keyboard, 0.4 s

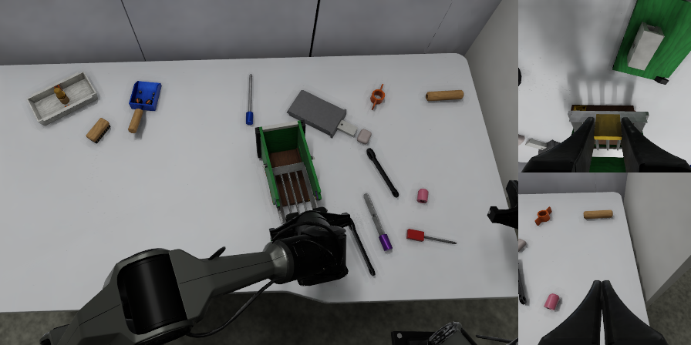R 440 682 265, 0 53 84, 100 1 -1, 0. L 79 786 242, -10 87 48, -98 1 -21, 24. Camera 853, -1 92 40, 100 1 0

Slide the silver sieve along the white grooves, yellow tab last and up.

L> a5 w24 x24
